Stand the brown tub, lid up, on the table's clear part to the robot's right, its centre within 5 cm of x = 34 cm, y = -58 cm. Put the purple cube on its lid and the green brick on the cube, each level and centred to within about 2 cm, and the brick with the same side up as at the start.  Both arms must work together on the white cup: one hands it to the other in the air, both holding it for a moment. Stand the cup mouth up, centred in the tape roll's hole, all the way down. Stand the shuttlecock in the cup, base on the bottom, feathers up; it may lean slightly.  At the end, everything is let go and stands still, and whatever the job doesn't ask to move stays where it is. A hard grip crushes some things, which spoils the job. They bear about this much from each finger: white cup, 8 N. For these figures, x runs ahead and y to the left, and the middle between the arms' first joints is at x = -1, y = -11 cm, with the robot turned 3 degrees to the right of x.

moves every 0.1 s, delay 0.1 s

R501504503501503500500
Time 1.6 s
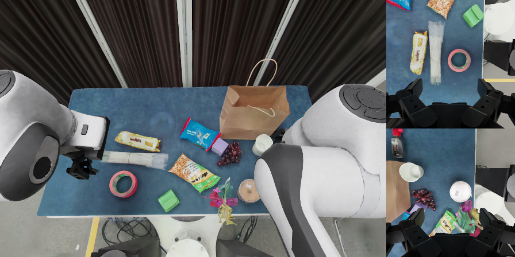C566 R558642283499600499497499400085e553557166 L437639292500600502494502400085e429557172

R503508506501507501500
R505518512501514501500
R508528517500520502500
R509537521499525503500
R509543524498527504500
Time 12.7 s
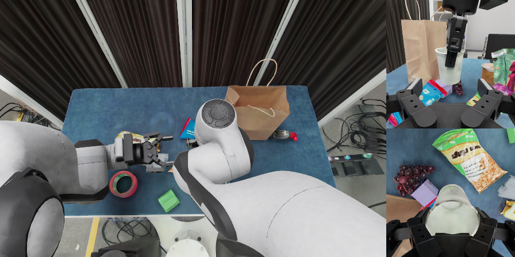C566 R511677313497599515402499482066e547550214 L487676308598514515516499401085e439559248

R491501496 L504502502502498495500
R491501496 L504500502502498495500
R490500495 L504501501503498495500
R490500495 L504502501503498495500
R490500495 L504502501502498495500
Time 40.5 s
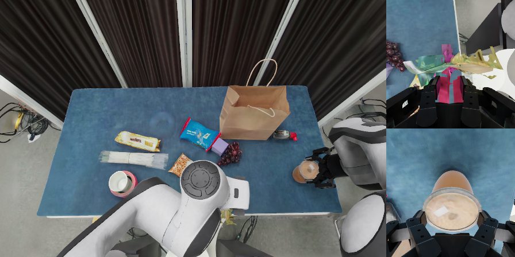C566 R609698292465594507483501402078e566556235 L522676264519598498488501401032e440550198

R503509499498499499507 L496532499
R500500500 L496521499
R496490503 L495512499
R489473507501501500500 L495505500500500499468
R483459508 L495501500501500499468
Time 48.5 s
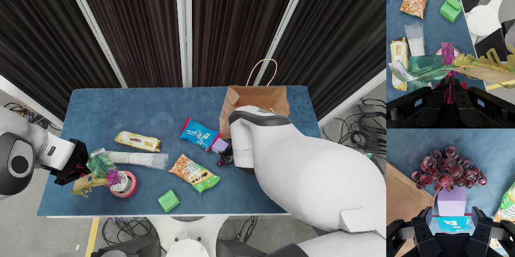C566 R534700318459585533437500422062e544556234 L422658285520598493471499404002e431554179

L501498498
L501498498
L501498498
L501499498
L501500497
L501501497
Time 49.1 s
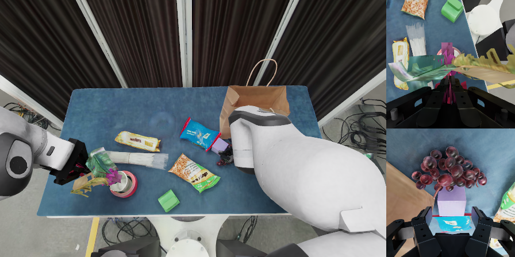C566 R534700318459585533437500422062e544556234 L422657286520598494471500404002e431554178

L501502497
L501502497
hold
hold
hold
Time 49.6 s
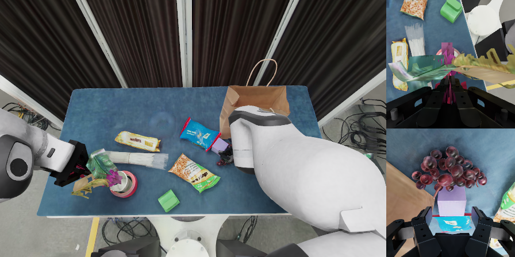C566 R534700318459585533437500422062e544556234 L422657285520598494471500404002e431554178

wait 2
R498503501 L502505503501499500498
R495506503 L505510506502499500498
R492512505 L506524506
R489517507 L507537504501498499498
R488523509 L505547503
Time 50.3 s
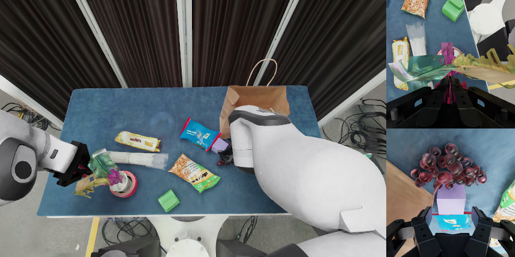C566 R532699319457584533438499422062e544556235 L423661285519598497472502404002e430554179

R488529510 L504553503499498497498
R490530509 L503554504498498497498
R492530509 L502552505498499497498
R496524507 L501544506498500497498
R498518506 L500537506498501497498
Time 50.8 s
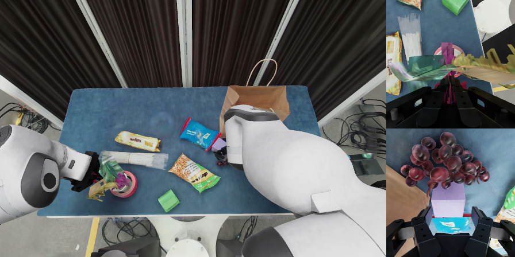C566 R528705321457584532438499422062e541559239 L424677284519598498475502403002e429551186

R500514504 L499525506498502498498
R501511503 L499516506499502498498
R501510503 L499509505499503498498
R502510502 L499506505499503498498
R502510502501501499460 L499504504499503498498
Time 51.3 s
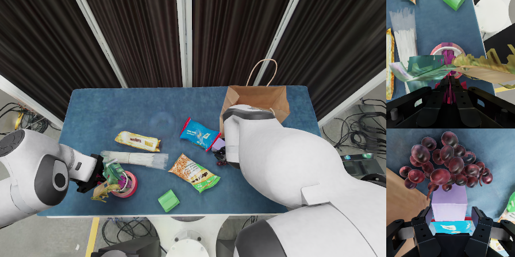C566 R529706321457585532438499422062e539560240 L424682284519598496474501403002e428550193

R502510502501501499460 L499504504498503498498
R502510502500501499460 L499504504498503498524
R502510502500501499460 L499504504498503498524
R502509502500501499460 L499504504498503498523
R502509502500501498460 L499504504498503498510
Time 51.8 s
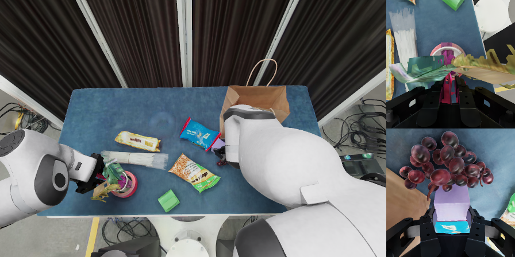C566 R529706322457584534437499422045e539560241 L424682284519598496474501403026e428550193

R501509501 L499504504498503498500
R501509501 L499504504
R501509501 L499504504
R501509501 L498503503
R501509501 L498502502
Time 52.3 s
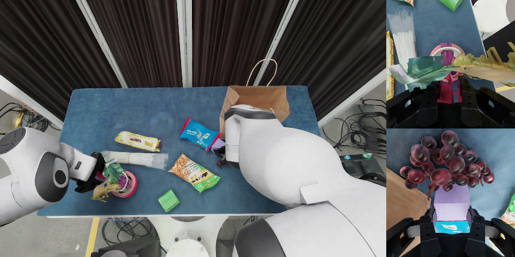C566 R529706322457584534437500422045e539560241 L424683285520598494471500404026e428549196

R502509500
R502509500
R501505499 L500498499
R501500497 L500498498
R499486493 L501491499
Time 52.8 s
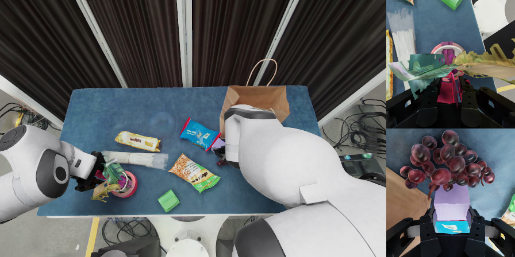C566 R529706322458584534437500422045e540560240 L423684285520598493471499404026e428549198

R497472490 L501483499
R497470489 L501483499
R495450483 L501466499
R495435475 L501452498
R509428468 L500439497502500502500
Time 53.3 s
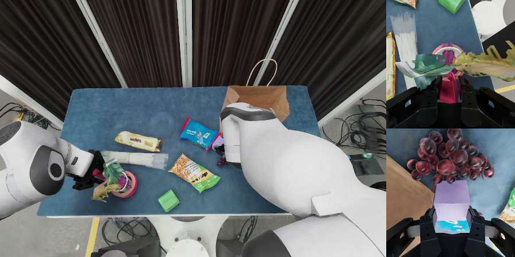C566 R529699322461586532437501422045e544557234 L424678286523597491471498404026e428550194

R522425463 L499431497503499504500
R535441461501501504490 L497444496503498505540
R543459462501501504490 L496460494502498506540
R546474464501501504490 L496475493501498506540
R532485471500500503490 L496487493500498506540
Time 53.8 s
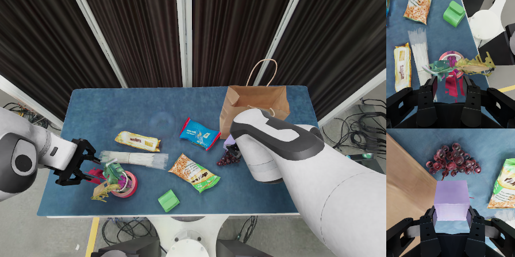C566 R542681315461586533437501422045e558550215 L425658286525597494470502405053e430553181

R529489474 L495494495499498506532
R529490476 L495497495499498506519
R534490476 L495498495499498506507
R527489479 L495498495499497506500
R528488479 L495498495499497506500
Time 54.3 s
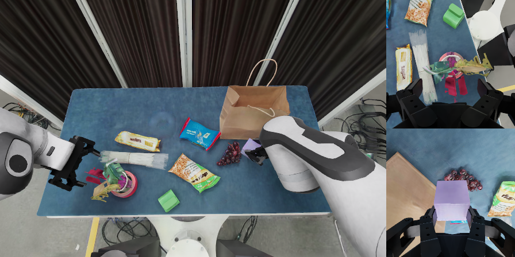C566 R558680310461586532437501422045e564549207 L424657286524597494470501405085e431554179

R529488478 L496498496500498505500
R533488477 L498498497500499503500
R525489479 L499499497
R526488480502499502490 L500500498
R528488480502498502490 L500502498
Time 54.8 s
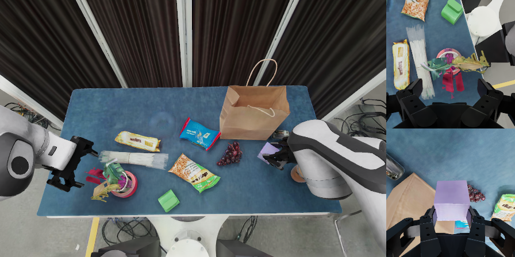C566 R572678306461586532436499423045e567549203 L423656285520598494471500404085e431554178

R533488480502498502490 L500503498
R526488483502498502490 L500503498
R529487485502498502490 L500502499
R530487486502498501490e501501484
R535487486502498501490
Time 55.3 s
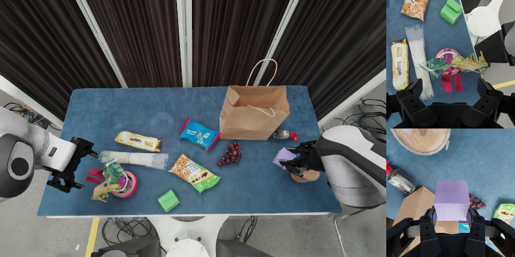C566 R585677300460586533436499423045e568549200 L423657285520598493471499404085e431554178

R528489488
R531491487
R533494487
R538496486
R532498488
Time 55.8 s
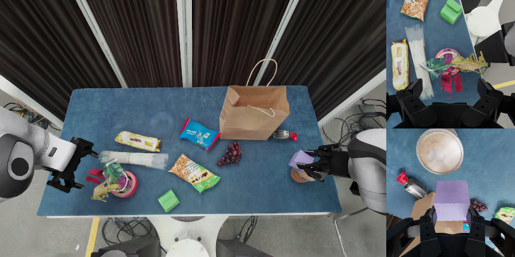C566 R598674297459584536436501424045e569550199 L423657285520598493471499404085e431554178

R529507489498498499490
R524513490497497499490
R520517491497497499490
R518517493497498499490
R514515496
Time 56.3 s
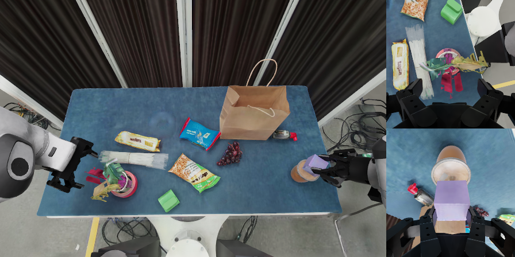C566 R609676293459584535436501423045e570550203 L423657285520598494471499404085e431554178

R508510499
R504509500
R501509501
R500510501
R499511500
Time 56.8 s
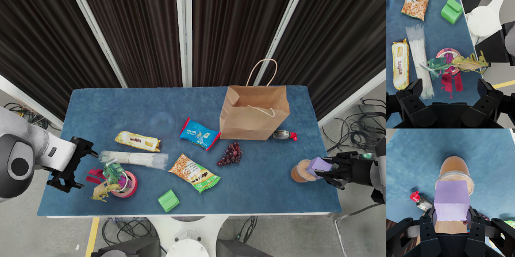C566 R612679292460585534436501423045e570550208 L423657285520598494471500404085e431554178

R499512500
R499511501
R498508501
R498505502
R497503502
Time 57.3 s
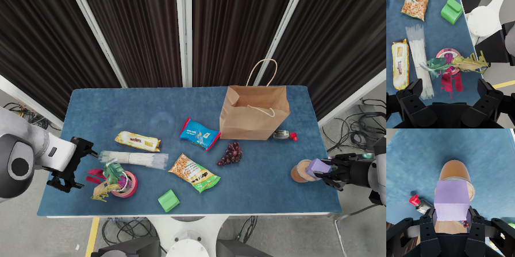C566 R613682291460585534436501423045e570550212 L423657285520598494471500404085e431554178

R496501502
R496501502
R496501502
R496501502
R498502502
R499502501
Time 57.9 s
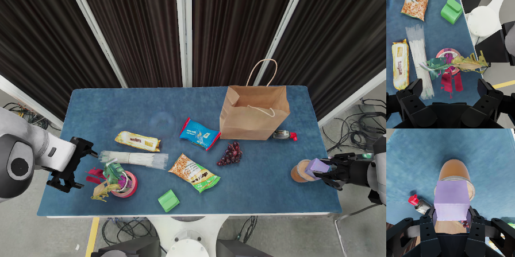C566 R612682292459585534437500422045e570551213 L423657285520598494471500404085e431554178

hold
hold
hold
hold
hold
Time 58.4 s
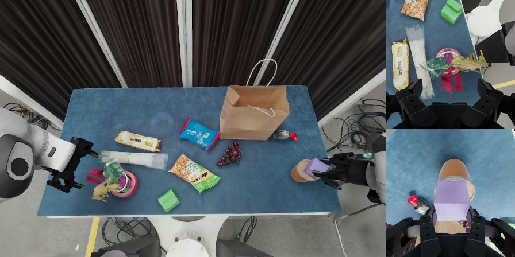C566 R612683292459585533437500422045e570551214 L423657285520598494471500404085e431554178

R498497500
R496494501
R493495501
R490495502
R489497502
R490500502
R491500501
R493500500
R493500499
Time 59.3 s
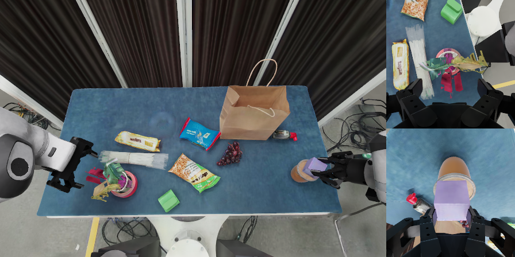C566 R611683293459585533438500422045e570551214 L423657285520598494471500404085e431554178

R494500499
R494500499500501500531
R494500499500501500531
R494500499500501500531
R495500499500501500523
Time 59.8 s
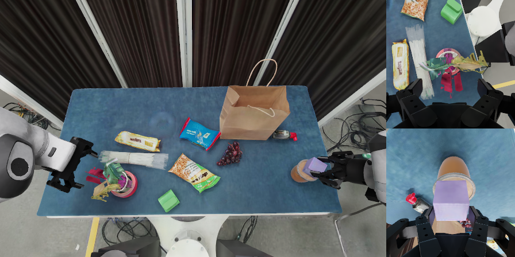C566 R610683293459585532438500421066e570551214 L423657285520598494471500404085e431554178

R496499500500501500510
R498497500
R499496501
R500495500
R500496500
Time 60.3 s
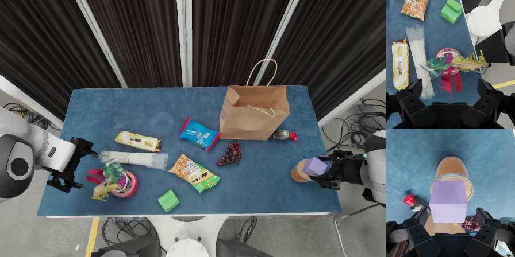C566 R609684293459585532437499422076e570551214 L423657285520598494471500404085e431554178

R500496500
R500498499
R500499498
R504492494
R508485491
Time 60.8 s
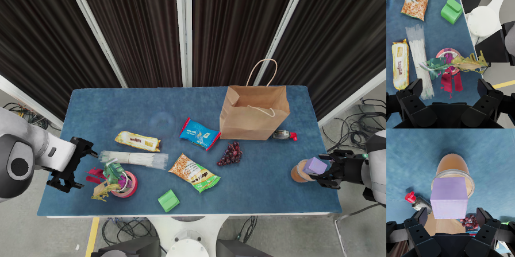C566 R609682293459585533437500422076e570550210 L423657285520598494471500404085e431554178

R503471487499497499500
R496460484499494499500
R477462488499491499500
R461469492500489498500
R452480494499487497500
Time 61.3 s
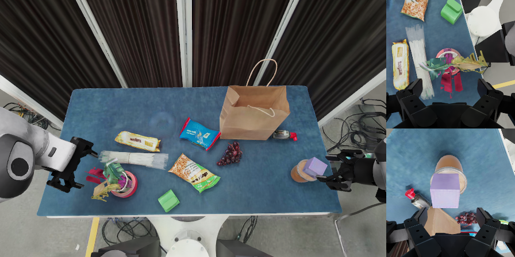C566 R607672290460587529442500418076e570550198 L423657285520598494471500404085e431554178

R447490494497487496509
R448496494496487496509
R451499494496487495508
R466501495497490496500
R467501495497490496500
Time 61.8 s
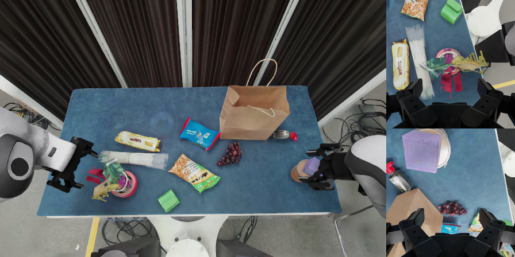C566 R588668290459589521456501410085e567551186 L423657285520598494471500404085e431554178

R465501495497490495500
R458500496497488495500
R465500497497490496500
R462501497497490495500
R460502496498489495500
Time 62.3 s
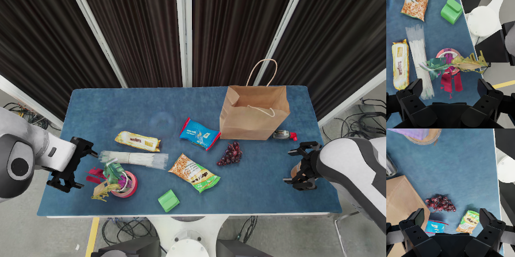C566 R575667289462591514467501406085e565551183 L423657285520598494471500404085e431554178

R455503496497488494500
R464503496498490496500
R462504495498490495500
R461505494498489495500
R456506492498487494500
